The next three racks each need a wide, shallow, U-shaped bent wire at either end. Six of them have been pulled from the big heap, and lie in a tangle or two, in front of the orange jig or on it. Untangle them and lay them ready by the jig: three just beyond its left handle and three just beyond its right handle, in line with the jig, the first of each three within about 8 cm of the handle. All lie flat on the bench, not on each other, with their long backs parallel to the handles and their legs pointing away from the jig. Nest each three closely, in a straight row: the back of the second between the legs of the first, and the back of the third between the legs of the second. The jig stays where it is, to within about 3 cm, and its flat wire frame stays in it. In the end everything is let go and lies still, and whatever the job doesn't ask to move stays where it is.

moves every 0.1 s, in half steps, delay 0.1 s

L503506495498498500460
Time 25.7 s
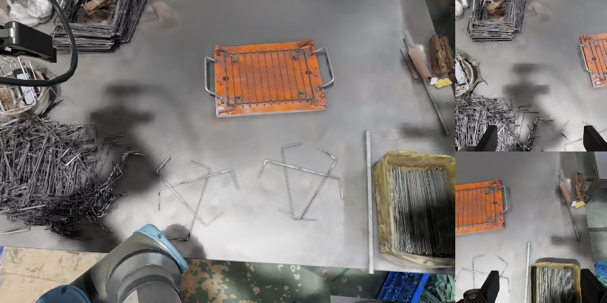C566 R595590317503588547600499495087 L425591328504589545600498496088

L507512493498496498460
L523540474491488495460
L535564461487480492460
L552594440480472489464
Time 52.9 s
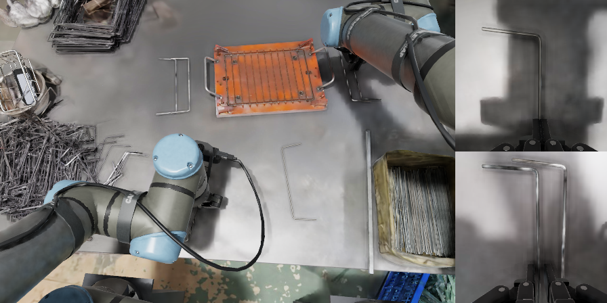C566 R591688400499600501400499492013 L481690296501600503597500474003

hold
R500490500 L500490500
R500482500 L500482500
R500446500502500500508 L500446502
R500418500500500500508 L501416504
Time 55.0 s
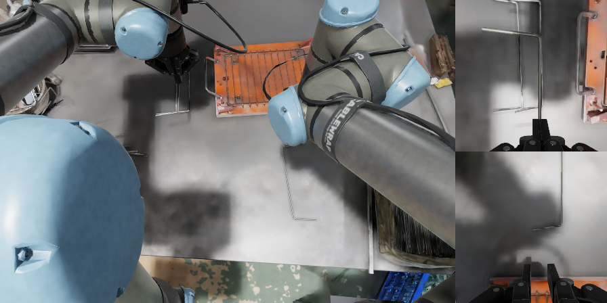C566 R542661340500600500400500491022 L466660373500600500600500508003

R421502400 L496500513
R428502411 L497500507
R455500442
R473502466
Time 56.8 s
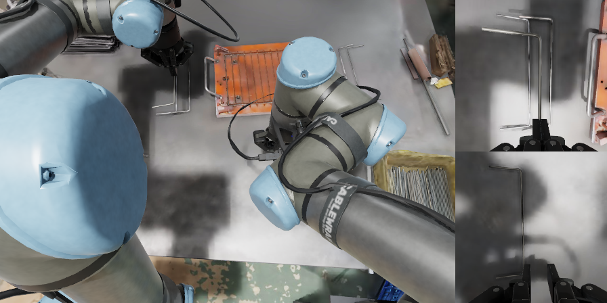C566 R531667318500600500401500490022 L459666378500600499600500509003

R533574453 L422578544
R525572464 L440576533
R517568475502500500500 L459572524
R505556491 L485558510
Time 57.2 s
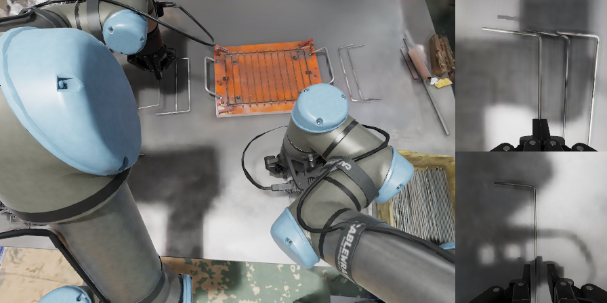C566 R536680311500600502401500490022 L448679385500600498600500510003

R501546496 L494552503
R498532502 L502538498
R500526500 L502530498
R500516500 L506518497
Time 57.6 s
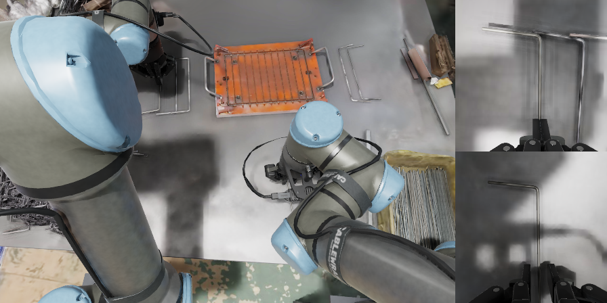C566 R536687311500600502401500490022 L447686386500600498600500510003

R500510500 L510514499
R498506500500500500494 L514508498
R498506500500500500494 L516506500
R498504500500500500495 L512502500
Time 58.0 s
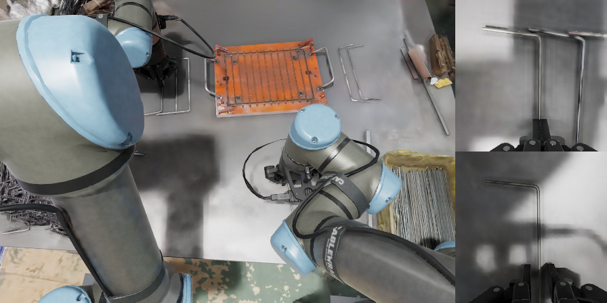C566 R536689310500600502401500490016 L449687386500600498600500510003

L510502501
L506502499
L504502499
hold
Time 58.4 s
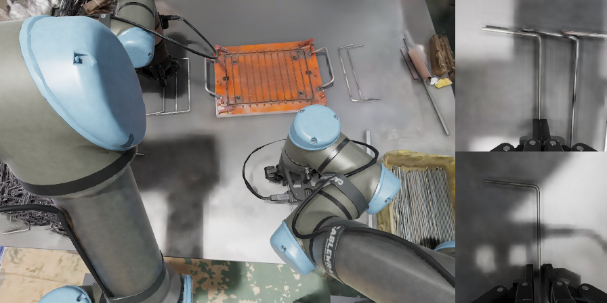C566 R536689310500600502401500490016 L450687386500600498600500510003

hold
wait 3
R500498500500500500484 L502500500498500500514
R500498500500500500484 L502500500498500500511
R500498500500500500485 L500500500498500500511
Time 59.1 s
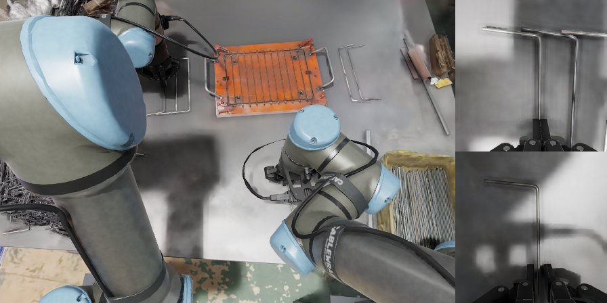C566 R536689311500600502401500490002 L450687386500600497600500509013

hold
hold
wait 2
R500492500 L500492500
R500484500 L500484500
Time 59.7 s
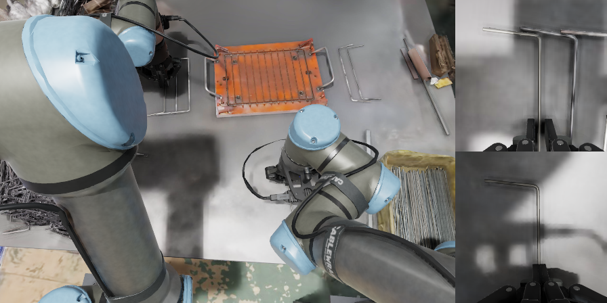C566 R536688311500600502401500490002 L450687386500600497600500509014

R500448500 L500446500500500500508
R500418500 L500412502502500500508
R506386513 L499380496502500500508
R512380525 L500374488
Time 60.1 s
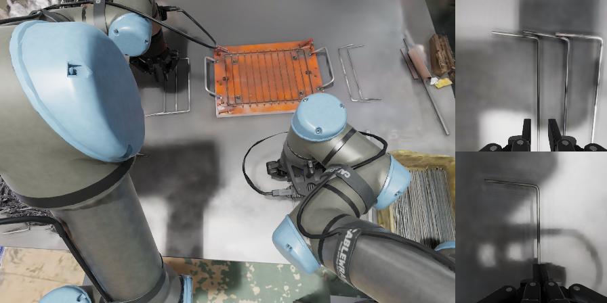C566 R536676311500600502401500490002 L450675385500600497600500509022

R531398560 L503372465
R547420586 L505376451504500499500
R564460616 L505406441
R567482624498502500498 L506434443
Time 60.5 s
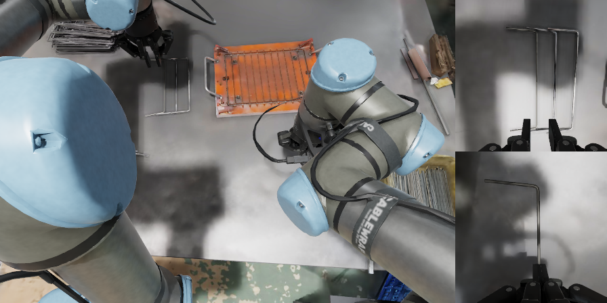C566 R543660325500600502401500490002 L451654378500600498600500509022

R570502629 L504470459
R568502630 L502486475
R568502630 L501498490
R568502630 L501498496
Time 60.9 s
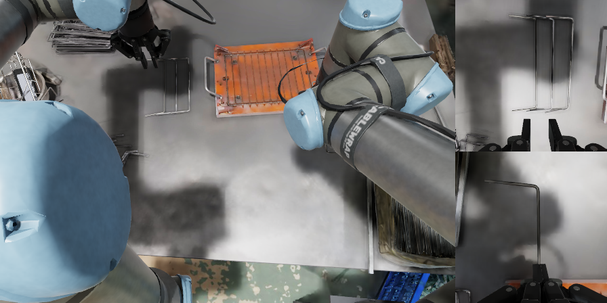C566 R557660351500600502400500491002 L451650372500600498600500509022

R570502629498502500498
R569504627
R570504629
R569504627
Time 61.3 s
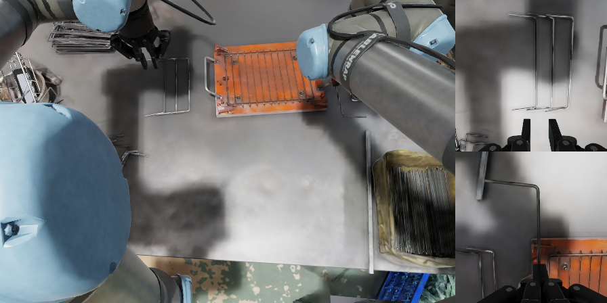C566 R568660371500600501400500492002 L451650372500600498600500509022

R570502629
R569504627498502500498
R564504616
R558506603
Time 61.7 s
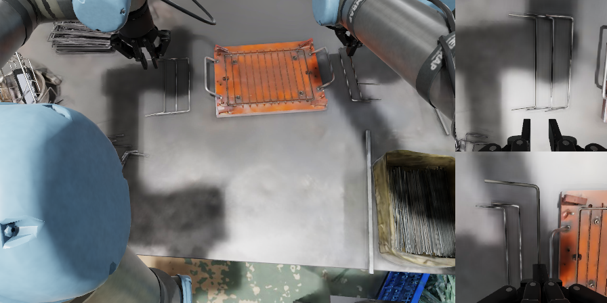C566 R581659397500600500400500493002 L451650372500600499600500509022

R538504565
R522504539
R508504511
R505504505
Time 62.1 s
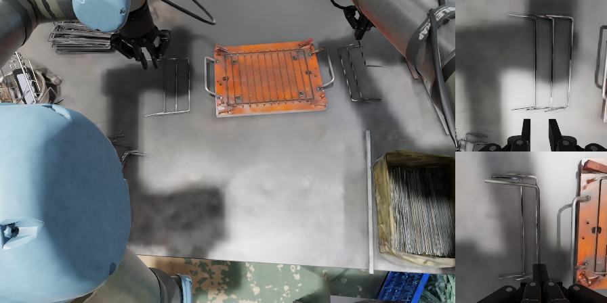C566 R585659404500600500400500493002 L451650372500600499600500509022

R502504500
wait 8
R510510497
R519520493
R544544485
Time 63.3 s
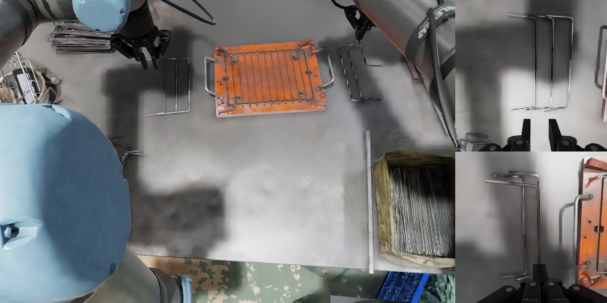C566 R586661403500600500400500493002 L451650372500600499600500509022

R564558479498500498498
R577574475
R577578475498498500498
R558578479
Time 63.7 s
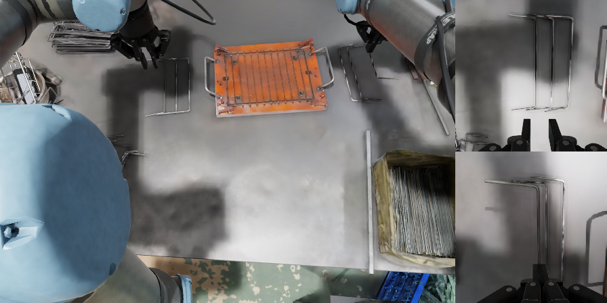C566 R600675399500600499400500492002 L451650372500600499600500509022

R540572486
R515558494
R508550497
R500536498
